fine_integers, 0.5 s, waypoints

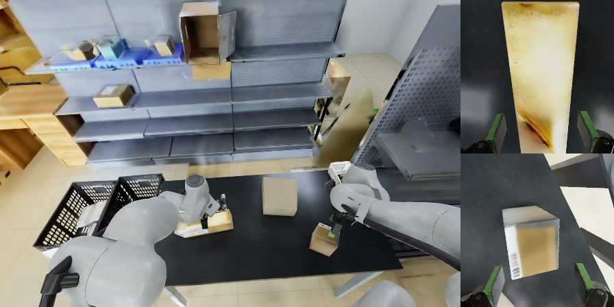R 345 -378 174, -24 13 -96, -84 47 27, 87. L 459 196 120, 7 1 -100, -99 -13 -7, 88. Camera -49 57 1103, 69 0 -72, -4 -100 -4
34455,-37757,17410,15064,-25679,-3500,8704,45915,19595,12018,-23220,20309,-700,8760

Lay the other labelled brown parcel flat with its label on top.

33474,-37313,13410,15124,-25660,-3500,8760,45924,19795,9018,-23267,20283,-665,8748
